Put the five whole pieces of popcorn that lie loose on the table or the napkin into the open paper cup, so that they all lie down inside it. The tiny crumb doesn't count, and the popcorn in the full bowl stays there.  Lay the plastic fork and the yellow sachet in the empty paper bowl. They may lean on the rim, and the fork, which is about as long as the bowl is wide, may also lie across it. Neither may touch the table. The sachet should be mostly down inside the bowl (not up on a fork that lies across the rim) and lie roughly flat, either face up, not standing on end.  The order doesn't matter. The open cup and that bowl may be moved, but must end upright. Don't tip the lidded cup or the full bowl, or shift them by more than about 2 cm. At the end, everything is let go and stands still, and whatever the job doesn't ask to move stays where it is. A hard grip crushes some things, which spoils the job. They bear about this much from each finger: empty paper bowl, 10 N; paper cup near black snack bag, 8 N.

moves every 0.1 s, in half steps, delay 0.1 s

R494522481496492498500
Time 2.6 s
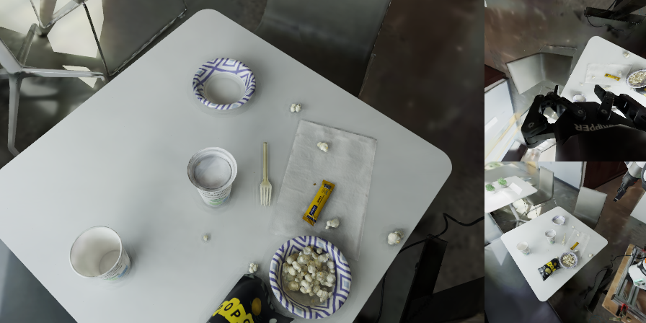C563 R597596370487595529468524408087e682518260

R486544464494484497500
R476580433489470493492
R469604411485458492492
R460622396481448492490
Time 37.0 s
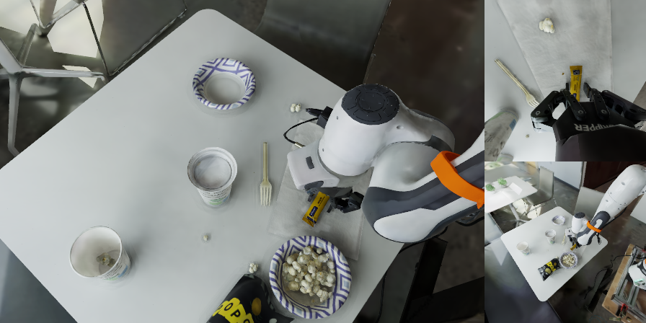C563 R539691323501600501584499446041e605536297

R498506502
R498506502
R498506502
R498506500
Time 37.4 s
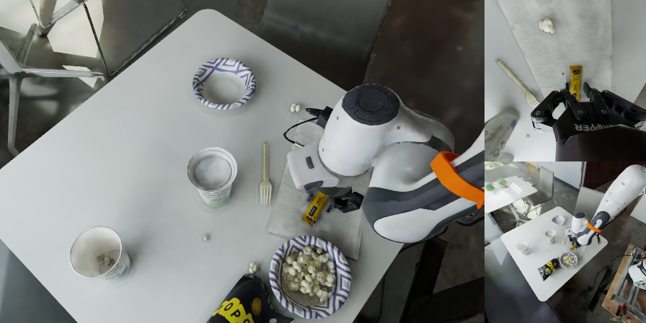C563 R539691323501600501584500446041e605536297

R498506500
R498506500500500502460
R498506500500500502460
R500506500500500500462
R506510497498500498471
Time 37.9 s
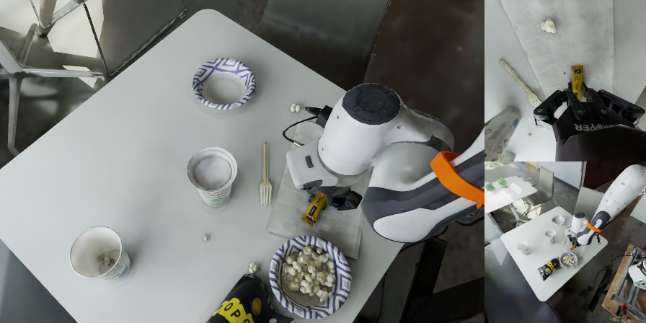C563 R538691324500600501584501446025e605536297

R506510497498500498479
R506508497498500498479
R506508497498500498479
R506508497
R506508497
R506508497
R506508497
R506508497
R506508497
R506508497
R506508497
R506508497
R506508497
R506508497
R506508497
R506490497
R504472497
R504454499
R504438499
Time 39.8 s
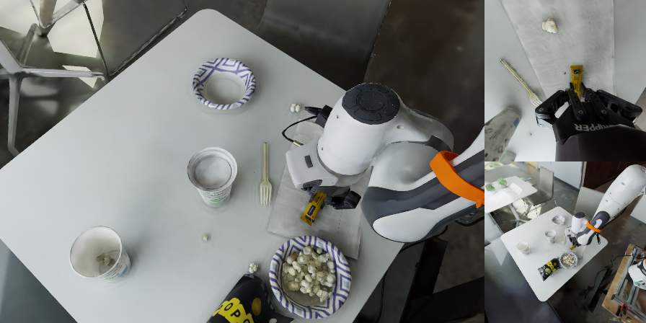C563 R537690324499600501584501446021e605536297

R509442495
R513448494
R517460492
R519470490
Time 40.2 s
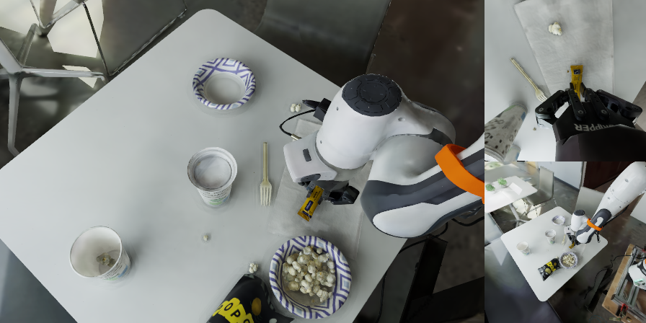C563 R536686325498600502584503446021e606534296

R522476489
R522476489
R517476490
R513480492
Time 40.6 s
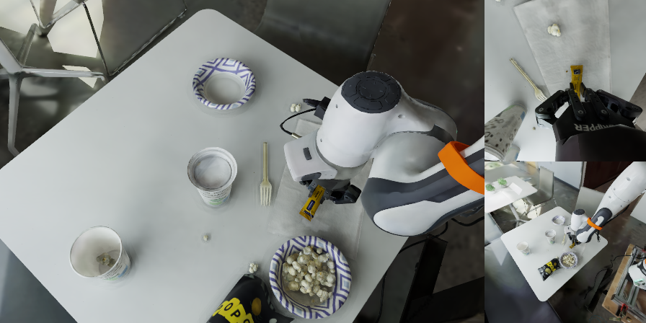C563 R537685324500600501584501446021e607533296

R511488493
R507496495
R502502496
R500506498
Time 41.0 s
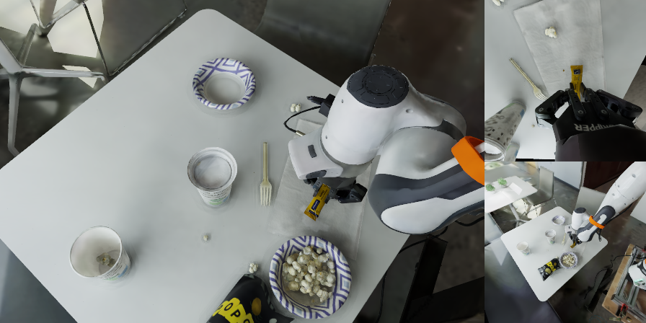C563 R539682323501600501584500446021e610531295

R496506500
R494504501
R494504503
R494504503
R494504503
R494504501
R494504501
R494504501
R494504501
R494504501
R494504501
R496504501
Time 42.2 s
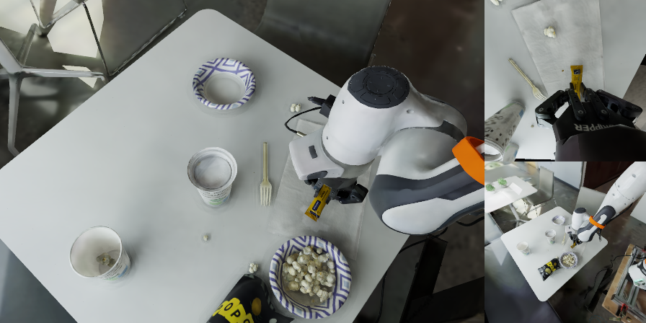C563 R539682323501600501584499446021e610531295

R496504501
hold
hold
hold
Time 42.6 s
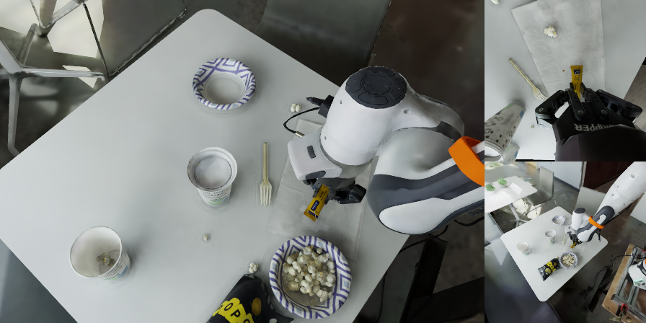C563 R538683323501600500584499445021e609531295

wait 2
R485496522502502502490
R470492545503506504490
R443488586505512507490
R423486617507518509490
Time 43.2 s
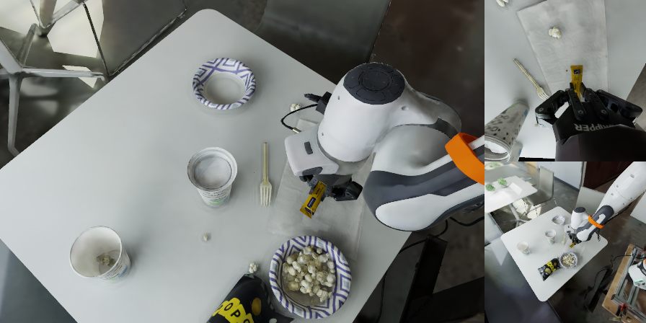C563 R534681327498600501583502444021e608533297

R410486640507522509490
R403488647507524507490
R401492649507526505490
R397494647507528505490
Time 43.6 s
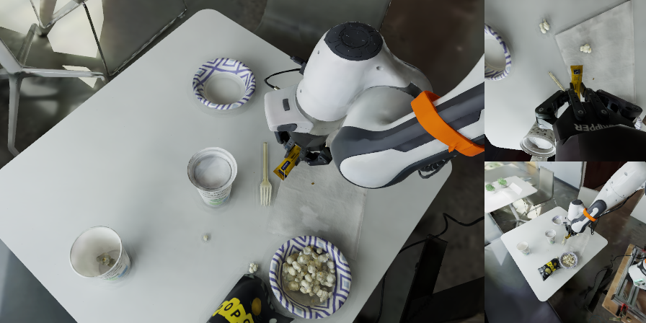C563 R523678346491599506577511437021e605537302

R395494646507528505490
R393496646506526503490
R393498648506524503490
R391498652506524501490
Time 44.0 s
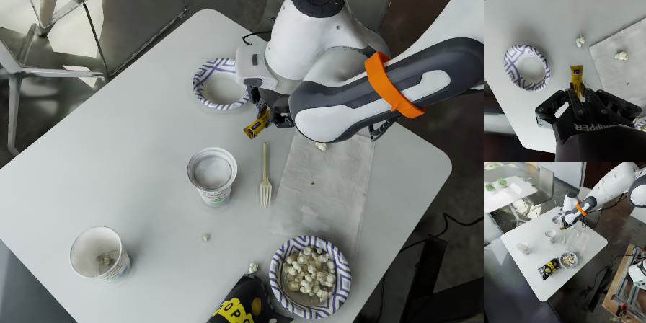C563 R506675370487598512568518429021e599549309

R391504650506520501490
R391510646504518500490
R413530614502514498490
R431546586502510498490
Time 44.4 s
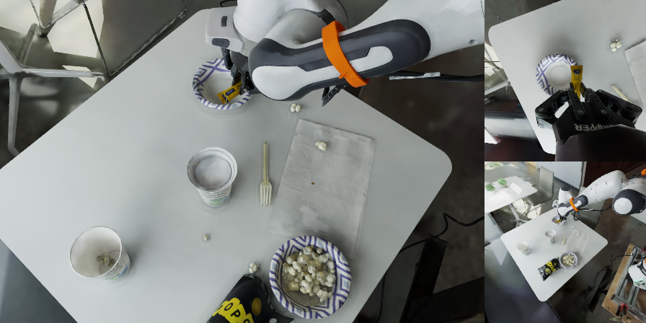C563 R494676389487598514562519424021e593566316

R447546556504508500490
R466550530502506498490
R480534514502506498490
R489516507500506496490
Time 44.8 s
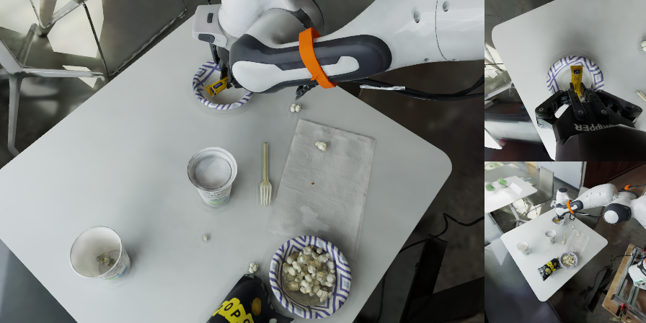C563 R488682395486598516561521424021e590580319

R494500503500506496514
R498492502500506496514
R500490500500504496514
R502494498501504494507
